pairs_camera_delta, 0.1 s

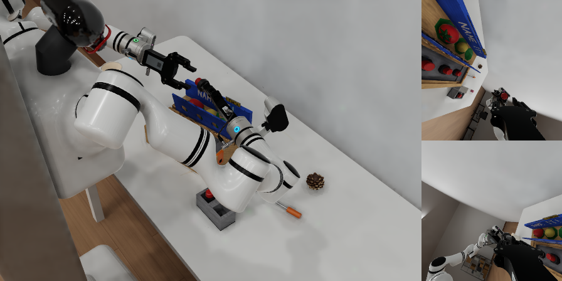R -4 -128 1210, -47 -66 58, 29 50 81, 16. L -60 -166 1238, 85 46 -26, 30 -83 -46, 44. Camera 1032, 0 -72 -70

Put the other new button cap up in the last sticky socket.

R: position x=+0 y=+0 z=+0 rotation rx=+0.2 ry=+0.0 rz=+0.0 grip=-16 | L: position x=+11 y=+6 z=-4 rotation rx=-0.1 ry=+0.2 rz=-0.1 grip=+1
